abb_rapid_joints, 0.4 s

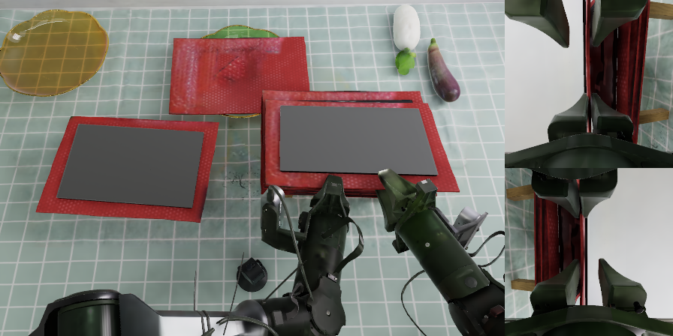R joints 20 56 -13 -7 -24 103, 277 -186 189, 90 36 -25, 27 -1 96, 24. L joints -80 111 -72 -89 -61 -35, 279 -107 181, 94 -23 -27, -27 2 -96, 3. Camera -8 1 813, 45 2 -89, 1 -100 -2
T_ROB_R: MoveAbsJ [20.1,56.1,-12.9,-6.6,-24.2,102.9], vmax, fine, tool0;
T_ROB_R: g_MoveTo 23.6;
T_ROB_L: MoveAbsJ [-79.8,110.9,-72.0,-88.9,-60.6,-35.3], vmax, fine, tool0;
T_ROB_L: g_MoveTo 3.4;

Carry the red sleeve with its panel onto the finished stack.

T_ROB_R: MoveAbsJ [20.8,57.8,-12.6,-4.4,-26.5,100.7], vmax, fine, tool0;
T_ROB_R: g_MoveTo 0.0;
T_ROB_L: MoveAbsJ [-79.4,109.9,-72.0,-88.6,-60.0,-34.9], vmax, fine, tool0;
T_ROB_L: g_MoveTo 0.0;
